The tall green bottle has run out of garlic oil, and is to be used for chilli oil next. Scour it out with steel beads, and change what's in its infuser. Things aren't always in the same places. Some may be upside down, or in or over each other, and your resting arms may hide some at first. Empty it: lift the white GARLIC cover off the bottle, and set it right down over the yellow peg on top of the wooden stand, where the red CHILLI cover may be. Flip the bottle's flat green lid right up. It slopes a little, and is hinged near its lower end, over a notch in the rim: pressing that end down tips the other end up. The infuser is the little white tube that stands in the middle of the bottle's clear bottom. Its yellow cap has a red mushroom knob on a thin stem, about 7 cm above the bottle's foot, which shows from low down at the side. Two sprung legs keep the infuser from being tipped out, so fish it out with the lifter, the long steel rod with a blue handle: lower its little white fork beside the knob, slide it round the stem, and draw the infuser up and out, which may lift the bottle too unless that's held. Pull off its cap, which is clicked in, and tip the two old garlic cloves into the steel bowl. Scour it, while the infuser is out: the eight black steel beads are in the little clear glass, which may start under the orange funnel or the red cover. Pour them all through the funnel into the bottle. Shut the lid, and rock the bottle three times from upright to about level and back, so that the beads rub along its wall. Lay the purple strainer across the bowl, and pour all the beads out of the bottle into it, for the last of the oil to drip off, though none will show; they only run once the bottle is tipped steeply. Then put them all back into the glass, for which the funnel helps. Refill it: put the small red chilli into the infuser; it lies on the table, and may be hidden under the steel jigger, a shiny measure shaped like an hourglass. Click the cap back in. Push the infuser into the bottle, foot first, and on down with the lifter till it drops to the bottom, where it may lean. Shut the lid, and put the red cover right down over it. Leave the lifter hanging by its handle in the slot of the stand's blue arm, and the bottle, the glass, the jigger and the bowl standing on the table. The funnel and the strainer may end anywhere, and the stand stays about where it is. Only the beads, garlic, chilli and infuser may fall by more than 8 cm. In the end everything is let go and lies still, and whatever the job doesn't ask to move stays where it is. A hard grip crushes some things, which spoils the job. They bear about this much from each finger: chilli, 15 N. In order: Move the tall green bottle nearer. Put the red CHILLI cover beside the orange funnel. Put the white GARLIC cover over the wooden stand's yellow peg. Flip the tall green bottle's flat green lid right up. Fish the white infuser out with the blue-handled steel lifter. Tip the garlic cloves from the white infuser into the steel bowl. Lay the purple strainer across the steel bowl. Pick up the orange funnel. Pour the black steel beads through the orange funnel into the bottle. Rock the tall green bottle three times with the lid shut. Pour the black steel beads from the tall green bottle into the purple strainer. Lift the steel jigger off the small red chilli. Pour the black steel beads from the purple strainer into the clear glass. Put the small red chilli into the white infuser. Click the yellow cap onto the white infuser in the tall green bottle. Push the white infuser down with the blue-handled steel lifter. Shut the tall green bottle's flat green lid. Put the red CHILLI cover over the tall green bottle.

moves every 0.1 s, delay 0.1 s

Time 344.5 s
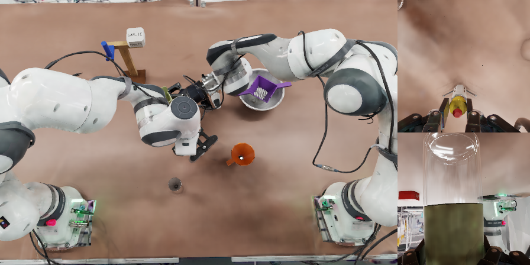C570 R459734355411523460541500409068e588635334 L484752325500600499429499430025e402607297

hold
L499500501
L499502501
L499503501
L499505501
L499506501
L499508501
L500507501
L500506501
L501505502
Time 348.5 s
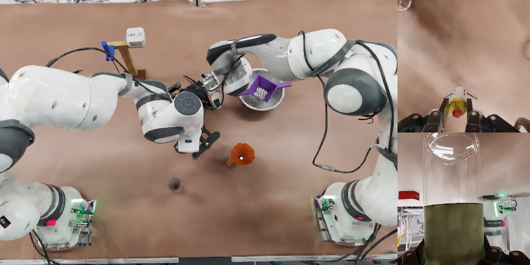C570 R459734355411523460541500409068e588635334 L486743328499600500430499429025e399605295

L490428497500504498490
L488430498499505499490
L487425501498506499490
L487417504499506499490
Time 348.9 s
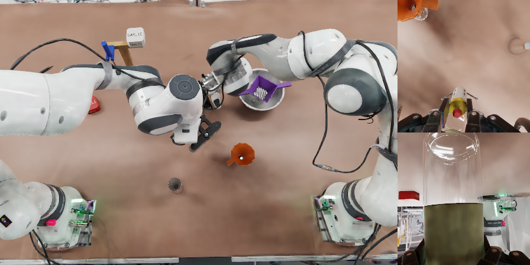C570 R459734355411523460541500409068e588635334 L485722330499600501428500431025e390599286

L487414507499507499490
L485414509499508498490
L483417513498509498490
L480421518498510498490
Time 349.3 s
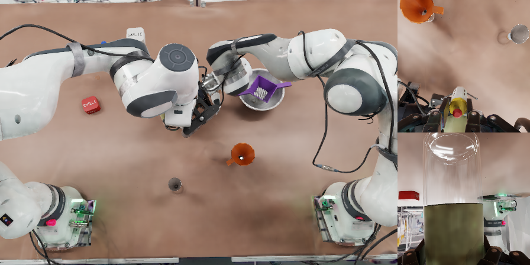C570 R459734355411523460541500409068e588635334 L481698334498600502424500435025e382596279

L476428527497512498490
L473434533497513498490
L472455535497514498490
L473475534497515498490
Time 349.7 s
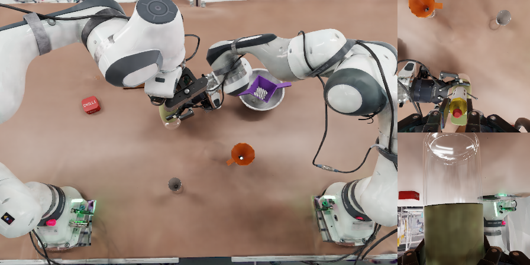C570 R459734355411523460541500409068e588635334 L473678346498600502417500444025e377595276

L477490528497515498490
L482497519497512499490
L490506509497509499490
L496512502497507499490
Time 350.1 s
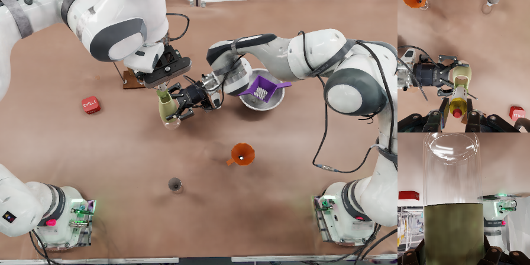C570 R459734355411523460541500409068e588635334 L466676356498600502412499453025e376595277

L499516498497506498490
L500518497498505498490
L500516498499505497490
L500513498499504497490
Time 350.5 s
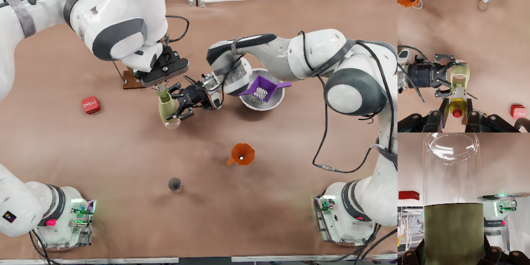C570 R459734355411523460541500409068e588635334 L465680356497600500410497456025e377595278

L500511498499504497490
L500510499499504497490
L501511499500504497490
L501511499500504497490
